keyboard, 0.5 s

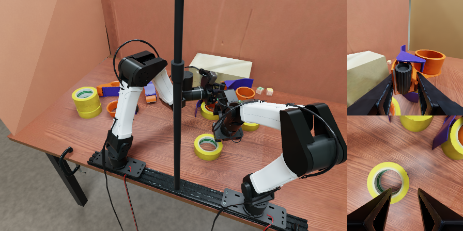R 193 646 587, -4 92 38, 99 -2 15, 50. L 213 546 768, 98 0 18, 18 1 -98, 41. Camera 733, 0 67 74, 100 0 0

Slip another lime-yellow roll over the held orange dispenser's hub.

R> a1 r1 w3 j1 L> x41
